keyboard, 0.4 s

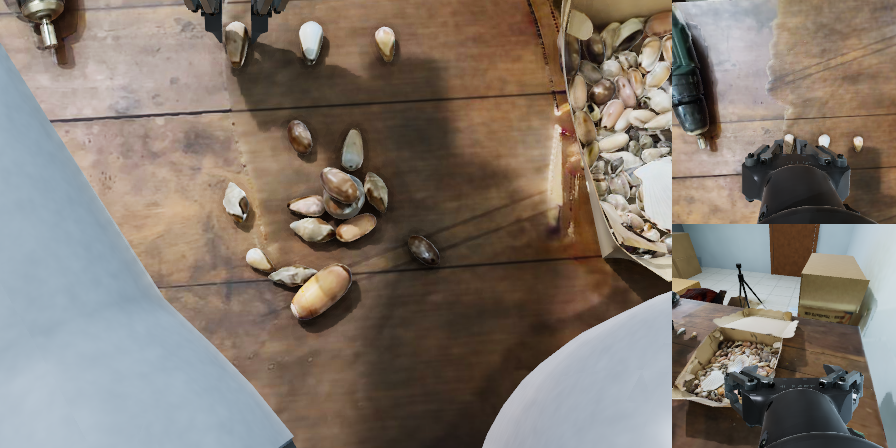R 511 684 335, -27 60 75, 93 -2 36, 103. L -15 835 448, 0 100 0, 100 0 3, 22. Camera 850, 7 94 33, 100 -7 0

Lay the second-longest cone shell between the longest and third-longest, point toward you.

L> r41 s1
